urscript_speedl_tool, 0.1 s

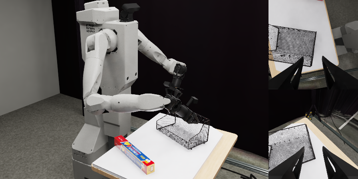R 341 675 1347, 75 62 24, 30 0 -95, 54. L 248 669 1642, -29 91 -31, -68 3 73, 54. Base. Camera 871, 0 34 94, 100 0 0

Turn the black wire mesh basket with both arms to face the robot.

speedl(in_tool([0.000, 0.000, 0.000, 0.00, 0.00, 0.00]), a=5) # right
rq_move(104) # right
speedl(in_tool([0.000, 0.000, 0.000, 0.00, 0.00, 0.00]), a=5) # left
rq_move(103) # left
set_base([0.023, 0.016, 0.00])
